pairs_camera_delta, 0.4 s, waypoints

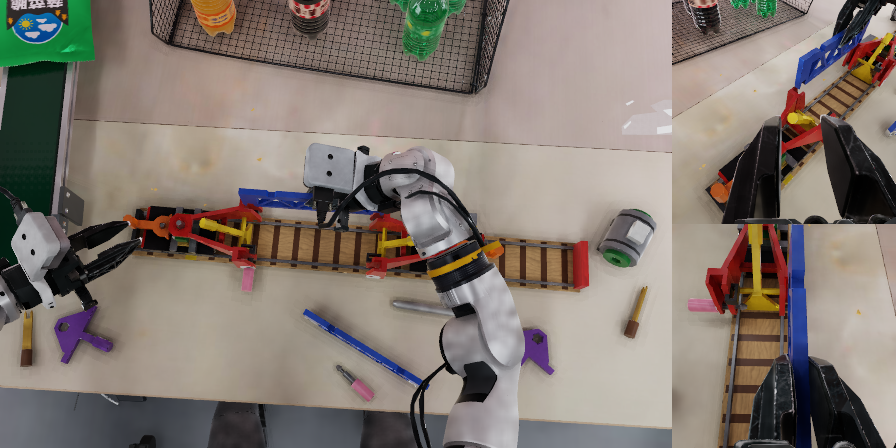R -30 -33 765, -71 14 69, 7 -96 27, 8. L -242 13 687, 75 -45 49, 62 73 -28, 21. Camera 850, 0 -26 -97

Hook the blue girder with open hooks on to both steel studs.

R: position x=+1 y=+2 z=+5 rotation rx=-0.5 ry=+0.0 rz=+0.0 grip=-8 | L: position x=+0 y=+0 z=+0 grip=+1
